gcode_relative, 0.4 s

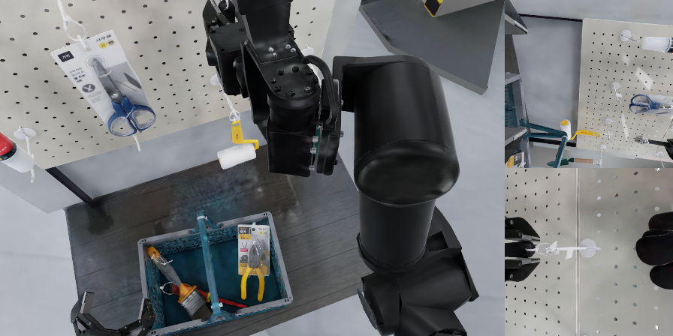R 626 -149 623, 97 -2 -26, -2 -100 0, 23. L 450 153 222, 89 -44 4, -45 -89 10, 107. Camera 278 -50 959, 39 -15 -91, -36 -93 0

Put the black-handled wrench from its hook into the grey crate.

T1 G91 G1 X-5.8 Y-1.1 Z13.7 A-0.3 B0.1 C-0.2 S0.0
